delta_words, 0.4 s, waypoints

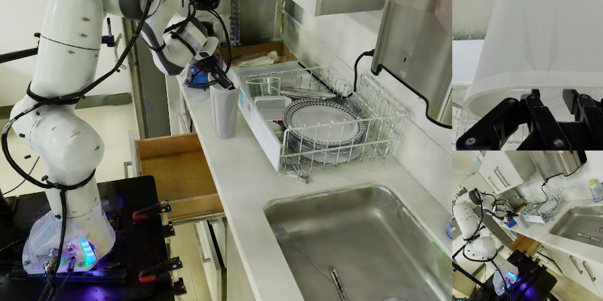R 17 674 1286, 61 78 14, -23 0 97, 34. Camera 848, 0 60 80, 100 0 0

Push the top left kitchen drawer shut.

R left 52 up 66 near 16 tipnear 2 ccw 3 tipright 1 close 34
